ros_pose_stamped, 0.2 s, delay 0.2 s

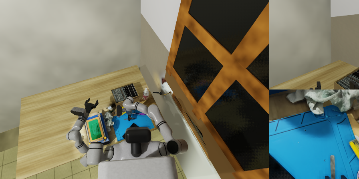R 356 52 25, 1 5 -100, 100 4 1, 29. L 418 329 276, 93 -24 -27, -26 -96 -4, 64. Camera -171 -7 1317, 54 -1 -84, -5 -100 -3
right_pose: {position: {x: 0.3557, y: 0.0517, z: 0.0251}, orientation: {x: -0.691, y: -0.723, z: -0.022, w: 0.013}}
right_gripper: {position: 0.0289}
left_pose: {position: {x: 0.4175, y: 0.3292, z: 0.2760}, orientation: {x: 0.789, y: -0.117, z: 0.600, w: 0.064}}
left_gripper: {position: 0.0642}

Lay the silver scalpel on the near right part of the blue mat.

right_pose: {position: {x: 0.3535, y: 0.0518, z: 0.0115}, orientation: {x: -0.690, y: -0.724, z: -0.020, w: 0.014}}
right_gripper: {position: 0.0287}
